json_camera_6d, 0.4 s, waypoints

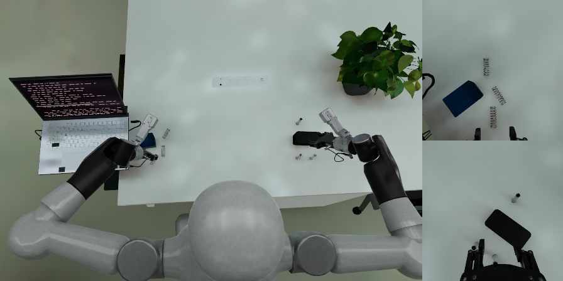R 445 -8 1195, -30 -14 94, 83 -53 18, 50. L -265 56 1203, 13 5 99, 89 43 -14, 50. Camera 1277, 1 -32 -95
{"right": {"position": [0.445, -0.008, 1.195], "rotation": [-0.470, -0.839, -0.273, 0.831, -0.525, 0.182], "gripper": 0.050}, "left": {"position": [-0.265, 0.056, 1.203], "rotation": [0.431, -0.902, -0.012, 0.893, 0.428, -0.140], "gripper": 0.050}}

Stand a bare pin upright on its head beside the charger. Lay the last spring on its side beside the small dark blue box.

{"right": {"position": [0.449, 0.016, 1.184], "rotation": [-0.488, -0.815, -0.311, 0.808, -0.557, 0.193], "gripper": 0.050}, "left": {"position": [-0.265, 0.056, 1.203], "rotation": [0.432, -0.902, -0.009, 0.892, 0.429, -0.140], "gripper": 0.050}}
